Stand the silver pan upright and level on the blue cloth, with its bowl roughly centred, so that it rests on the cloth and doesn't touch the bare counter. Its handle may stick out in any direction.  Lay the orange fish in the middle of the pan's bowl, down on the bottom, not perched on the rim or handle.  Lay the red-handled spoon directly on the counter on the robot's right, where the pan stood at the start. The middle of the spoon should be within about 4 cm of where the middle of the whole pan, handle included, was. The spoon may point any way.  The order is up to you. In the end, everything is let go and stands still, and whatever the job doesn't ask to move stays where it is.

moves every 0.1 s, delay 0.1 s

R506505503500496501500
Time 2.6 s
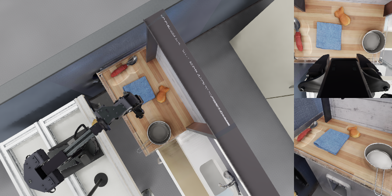C585 R487692258513599503445505584052

R514508507501492501500
R519516510500489502500
R524522513499488503500
R525525514498488503500
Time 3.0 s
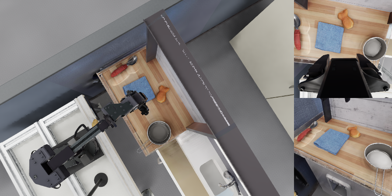C585 R491696261510599503434504575052

R525527514499488503500
R523524513499488503500
R523525512499489502500
R523527512499489502500
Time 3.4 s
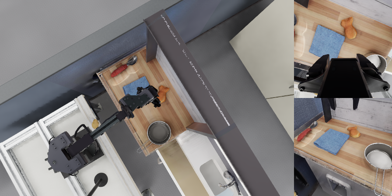C585 R500706266505600502421503561052

R523529512499489502500
R522530512500490502500
R519530510499491502500
R516526508499492502500
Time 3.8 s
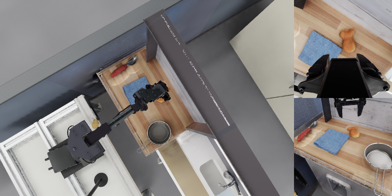C585 R507717271502600501412501547052

R511517505500495501500
R509514503501496500500
R508514503501496500500
R508514503500497500500
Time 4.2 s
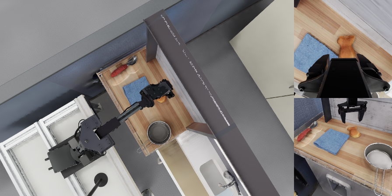C585 R511724273500600500408500539052

R506512502500497500500
R506508502
R505505502501498500500
R505505501
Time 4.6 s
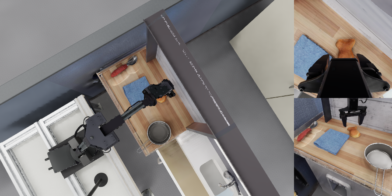C585 R512729274499600499407499536052

R504506501500498499500
R504508501500497500500
R505507501501497500500
R504505501
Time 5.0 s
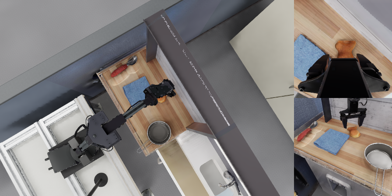C585 R512731274497600498406498533052

R504501500
R504500500
R504499501
R503500500
R503500501
R504499501
R504499500
R503500501
R503500500
R504499501
R504499501
R503500500
R503500500
R504499501
R505504500
R506509500
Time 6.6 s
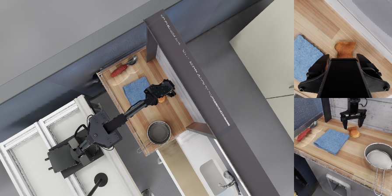C585 R512732274497600499405498532052

R506512500
R506512500
R504510499
R502510498500500500500
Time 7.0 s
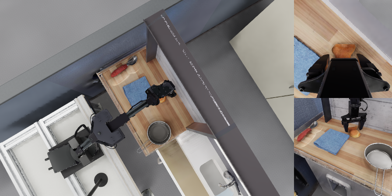C585 R513736274498600499405498532052

R501507499
R502506499
R502503499500500500465
R502502499500500500465
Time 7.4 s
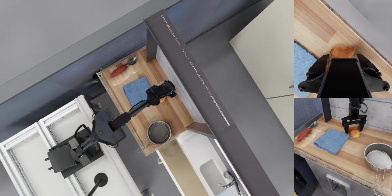C585 R514738274497600499405498532045

R502501499500500499479
R502501499500500499487
R502501499500500500487
R502501500500500499487
R504488501501500498490
R505474502502500498490
R502472494501508499490
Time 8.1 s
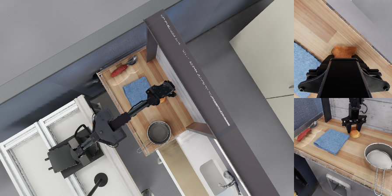C585 R513738274497600499405498532031

R499470485500515499490
R500476473501517498490
R501482465501515497490
R503486469501513497490
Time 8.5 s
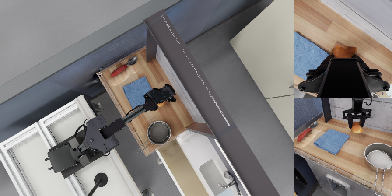C585 R512728267497600499412498547031

R503489468501513497490
R502492465501514498490
R502492463501514498490
R502494462501515497490
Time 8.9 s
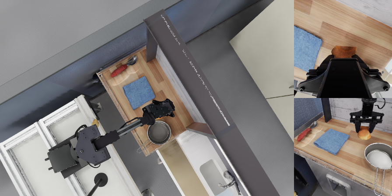C585 R511726254498600499421499562031

R501496464501515498490
R502497469500513498490
R503497481500508498490
R502498485501508498490
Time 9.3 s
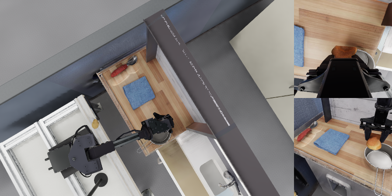C585 R511725242498600499433499574031

R502499484501510498490
R503499483500510497490
R503499486500508498490
R502499490500506498490
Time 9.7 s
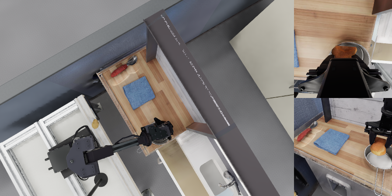C585 R511726237499600500442500581031

R502501492500508498490
R502502494500509499490
R502503494500509499490
R502504493500509498490
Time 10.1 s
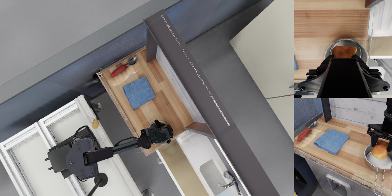C585 R511727234499600500451500587031

R502503494500507499490
R502501496500503499490
R503499498
R503499498
